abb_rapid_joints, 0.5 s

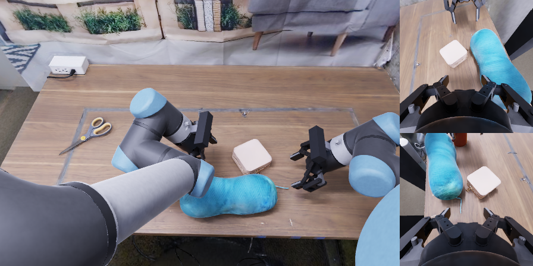R joints -210 -82 128 -125 -63 -114, 463 -232 84, 9 47 -88, 99 -16 2, 85. L joints -207 -71 120 -156 -119 70, 504 14 106, 2 -55 -84, -98 16 -13, 85. Camera 91 47 795, 58 0 -81, 1 -100 0
T_ROB_R: MoveAbsJ [-209.9,-82.4,127.5,-124.9,-62.9,-113.5], vmax, fine, tool0;
T_ROB_R: g_MoveTo 84.9;
T_ROB_L: MoveAbsJ [-206.6,-71.4,120.0,-156.4,-118.6,70.2], vmax, fine, tool0;
T_ROB_L: g_MoveTo 85.0;

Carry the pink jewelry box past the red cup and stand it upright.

T_ROB_R: MoveAbsJ [-210.1,-79.4,125.4,-125.3,-58.7,-110.7], vmax, fine, tool0;
T_ROB_L: MoveAbsJ [-205.6,-63.9,112.8,-153.5,-125.2,73.6], vmax, fine, tool0;
